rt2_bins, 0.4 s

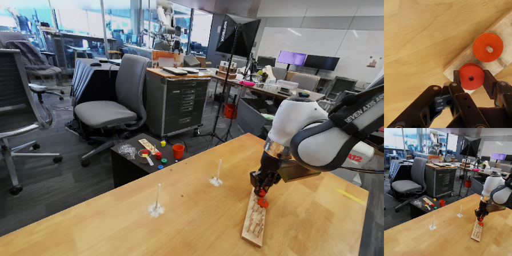R 603 -22 31, -1 0 -100, 32 95 0, 36. Camera 447 486 466, 67 -59 -44, -61 -78 12

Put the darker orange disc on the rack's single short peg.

0 126 128 124 128 128 128 255
